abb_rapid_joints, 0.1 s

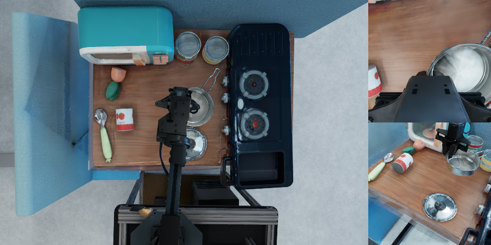R joints -2 21 3 2 63 -1, 367 -3 109, 2 0 -100, -2 -100 0, 8. Camera 348 19 743, -3 -7 -100, 6 -100 6
MoveAbsJ [-1.5,20.9,2.6,2.3,63.5,-0.9], vmax, fine, tool0;
g_MoveTo 7.7;

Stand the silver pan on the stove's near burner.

MoveAbsJ [-6.9,20.4,3.8,2.7,63.8,-4.9], vmax, fine, tool0;
g_MoveTo 0.0;
